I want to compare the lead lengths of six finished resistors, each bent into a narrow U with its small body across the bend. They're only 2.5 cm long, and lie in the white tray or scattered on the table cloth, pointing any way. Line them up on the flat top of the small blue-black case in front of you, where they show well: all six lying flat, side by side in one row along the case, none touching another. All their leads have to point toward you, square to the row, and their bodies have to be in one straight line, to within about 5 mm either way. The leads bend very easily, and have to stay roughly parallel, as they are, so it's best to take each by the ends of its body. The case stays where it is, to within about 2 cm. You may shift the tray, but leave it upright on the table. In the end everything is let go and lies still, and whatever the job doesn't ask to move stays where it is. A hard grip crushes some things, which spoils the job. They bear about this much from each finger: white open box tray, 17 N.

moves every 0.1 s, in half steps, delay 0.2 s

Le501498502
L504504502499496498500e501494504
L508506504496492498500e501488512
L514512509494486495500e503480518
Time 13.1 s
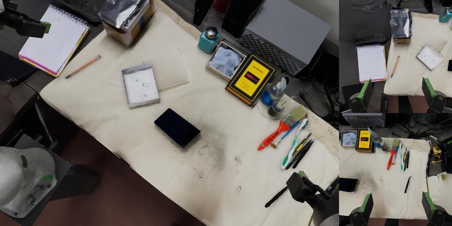C578 R576654246525588540586500448087e486610126 L425655338526588540585499447088e359611203

L523516513490482493500e505472529
L532522516487476493500e508462540
L540526520486472491500e509454548
L548528524483468491500e514448557
L552532525481464489500e519442564
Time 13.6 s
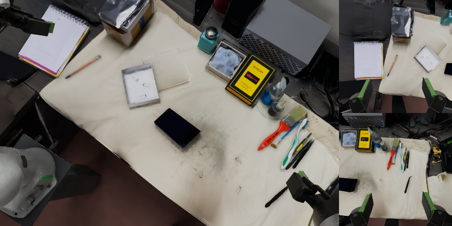C578 R576654246525588540586500448087e486610126 L427659339525589537590493457088e360608207

L556534527480460490500e525440572
L562538528479456489500e530438578
L566542527477454490500e534436584
L568548526476450488500e538438589
L572554525474448489500e545438594
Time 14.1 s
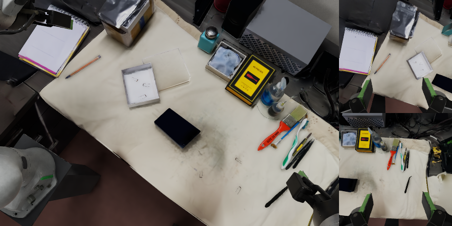C578 R576654246525588540586500448087e486610126 L435667342523592532597482482088e363599217

L575560523474446489500e550442598
L577566519476444491500e557446600
L581572516474442492500e561450602
L581576511475442494500e566456603
L582580508475440494500e571462602
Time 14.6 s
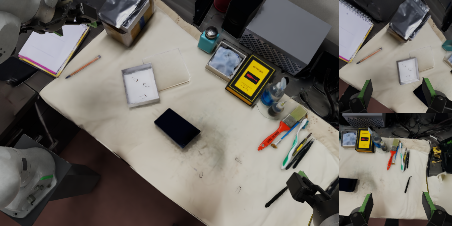C578 R576654246525588540586500448087e486610126 L446679343518595524595477519088e370590231

L581584504476440495500e575468601
L580588499476440495500e578474599
L578590496478440497500e581480596
L577592492480440497500e583488592
L573592487482440499500e584494590
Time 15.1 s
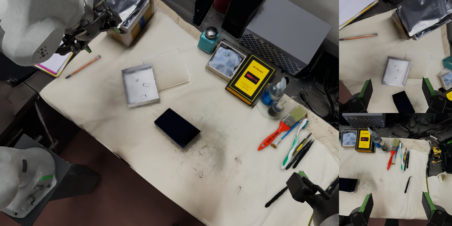C578 R576654246525588540586500448087e486610126 L458696342512598516580481556088e381585247

L571592484482442499500e584500584
L565592480483442501500e582504578
L561590478486444501500e582510574
L557588476487448503500e580512568
L553584474488450501500e575516561
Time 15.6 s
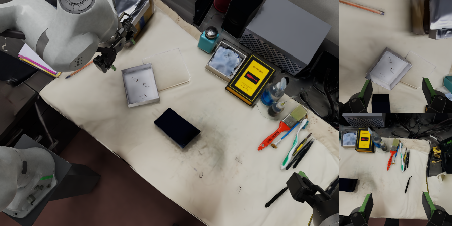C578 R576654246525588540586500448087e486610126 L467712338507599509557489581088e393584260

L548580474490454503500e571518556
L543574474490456503500e565520549
L539566475491460502500e558520543
L536560478494464502500e554520537
L531552481496470501500e546518530
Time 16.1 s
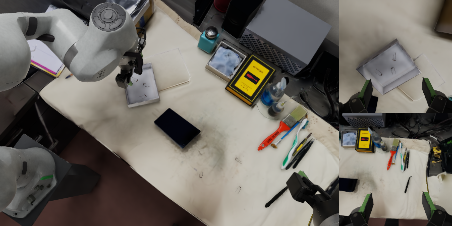C578 R576654246525588540586500448087e486610126 L474728331501600503529497596088e406587270

L525542486496474501500e538516524
L520532493497480500500e530514520
L514520499497484500500e521510511
L512510503499490498500e513506507
L511504504499492498500
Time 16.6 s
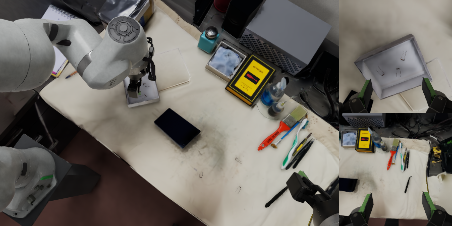C578 R576654246525588540586500448087e486610126 L477736327499600500516500599088e412589275

L511500504500494497500
L510500503500494497500
L510500503
L507500502
L506502501
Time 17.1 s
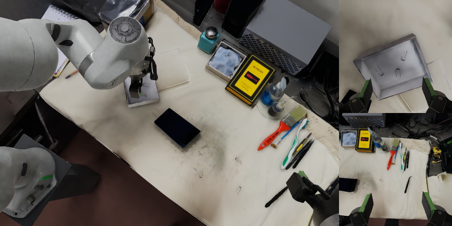C578 R576654246525588540586500448087e486610126 L477737328500600500513500599088e413590275

L504502502
hold
hold
hold
hold
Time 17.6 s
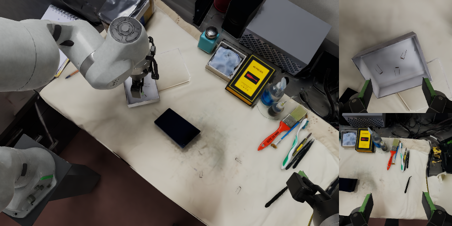C578 R576654246525588540586500448087e486610126 L478737328500600500512500599088e414590276

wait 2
L499500498500500500460
L499500498500500500460
L497502500500498500460
L497504500500498500460
L497504500500496500467
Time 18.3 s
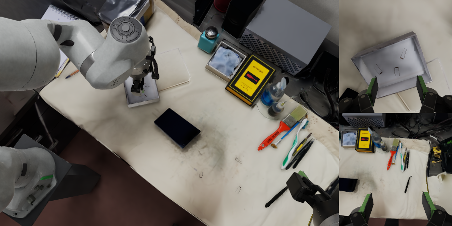C578 R576654246525588540586500448087e486610126 L478737328500600500512500599056e414590276

L497506500500496500476
L496520498500498500487
L496534498
L496546498
L496554498
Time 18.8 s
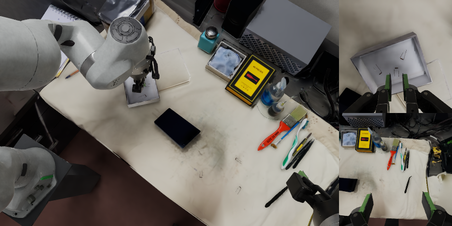C578 R576654246525588540586500448087e486610126 L478738328500600500511500599023e415591277

L498546497
L498534497
L499518498
L500508500
hold
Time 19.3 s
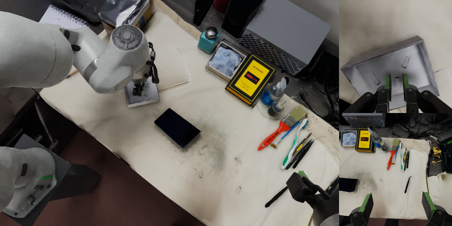C578 R576654246525588540586500448087e486610126 L477747328500600500510500599023e419593280

L503500500
L503502500
L502504499
L500506500
L500506500
L500508500
L500508500
L502508499
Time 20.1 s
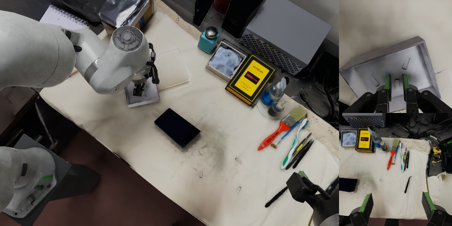C578 R576654246525588540586500448087e486610126 L478747328500600500510500599023e420594281

L502510499
L502510499
L502510499
L500510500
L500510500
L500510500
L500508500
L500508500
L500508500
L500508500498500501482
L500508500498500501482
L499510498498500501483
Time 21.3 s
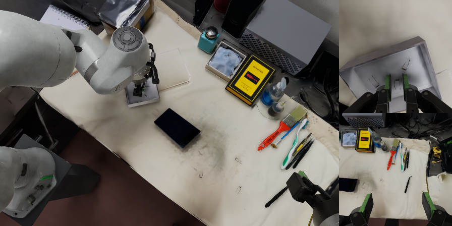C578 R576654246525588540586500448087e486610126 L478747328500600500510500599022e420594281

L498510497
L498510497
L498510497
L498510497
L498510497
L498510497
L498510497
L498490497
L498472497
L498436497
L495402496
L502386486498512501491
